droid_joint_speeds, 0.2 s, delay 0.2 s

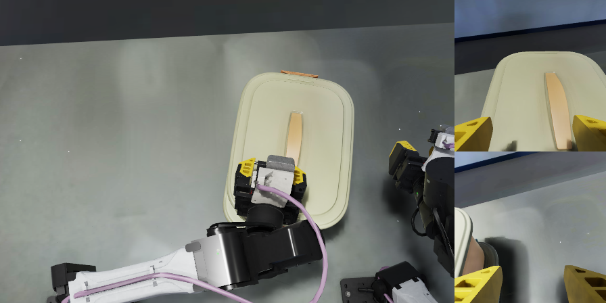R joints 18 47 71 -58 24 21, 236 -335 335, 84 -16 -52, -24 -97 -8, 48. L joints -81 104 114 -53 -61 -40, 208 -62 368, 92 -22 -33, -23 -97 2, 60. Camera -13 27 1118, 32 -2 -95, -6 -100 0

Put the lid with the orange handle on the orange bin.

[0.00, 0.00, 0.00, 0.00, 0.00, 0.00, 0.48, 0.12, -0.31, -0.28, 0.14, 0.09, 0.14, 0.36]
